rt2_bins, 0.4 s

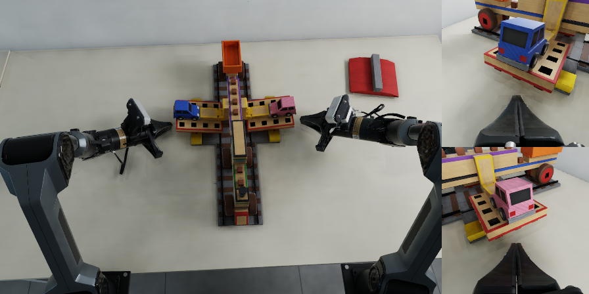R 428 -210 39, 43 79 -43, 88 -48 0, 0. L 430 174 23, 47 -76 -45, -86 -52 -1, 0. Camera -25 34 827, 43 -1 -90, -3 -100 0

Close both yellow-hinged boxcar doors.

0 130 131 120 128 128 128 255 128 129 127 131 129 129 255
